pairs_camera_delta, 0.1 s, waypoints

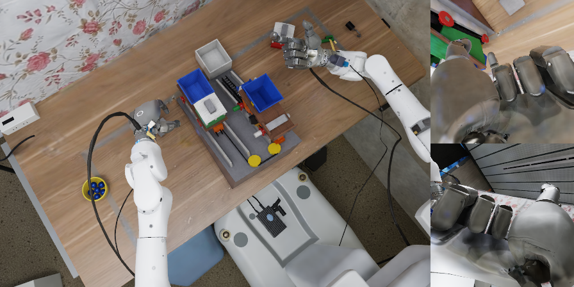R 201 -291 918, -32 -1 -95, 92 -26 -30, 67, tips -71 -123 238, -67 -203 238, -29 -143 139, -8 -143 134, 11 -149 126. L -134 -78 1060, 30 13 95, -66 -69 30, 34, tips -66 145 221, -65 189 222, -33 153 124, -12 156 120, 8 161 112. Camera 1205, 0 -24 -97

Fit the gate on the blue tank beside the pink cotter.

R: position x=+0 y=+0 z=+1 rotation rx=+0.2 ry=+0.4 rz=-0.1 grip=+1 thumb thumb_x=+0 thumb_y=+0 thumb_z=+0 index index_x=+0 index_y=+0 index_z=+0 | L: position x=-80 y=+48 z=+70 rotation rx=-0.1 ry=-0.7 rz=-0.4 grip=+4 thumb thumb_x=+0 thumb_y=+0 thumb_z=+0 index index_x=+0 index_y=+0 index_z=+0 middle middle_x=+0 middle_y=+0 middle_z=+0
